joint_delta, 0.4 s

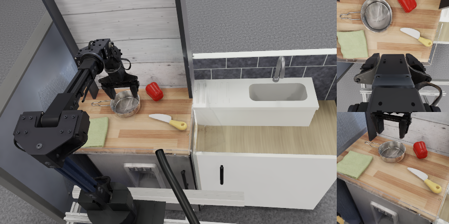R joints 3 -6 19 0 74 -3, 272 10 167, 1 -2 -100, 8 -100 2, 56. Camera -195 -254 715, 58 20 -79, 13 -98 -15

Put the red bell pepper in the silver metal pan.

R473606446484449385500
